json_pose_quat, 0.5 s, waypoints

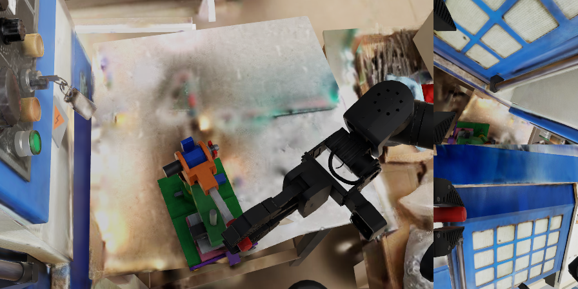R 268 -101 214, 17 98 4, 14 -6 99, 28. L 265 234 528, 54 -9 -84, -16 -99 0, 108. Camera 169 35 1039, 26 -26 -93, -71 -71 0
{"right": {"position": [0.268, -0.101, 0.214], "rotation": [0.008, 0.113, 0.685, 0.719], "gripper": 0.028}, "left": {"position": [0.265, 0.234, 0.528], "rotation": [0.024, 0.956, -0.077, 0.282], "gripper": 0.108}}

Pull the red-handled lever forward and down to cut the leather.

{"right": {"position": [0.283, -0.100, 0.258], "rotation": [-0.077, 0.221, 0.637, 0.735], "gripper": 0.026}}
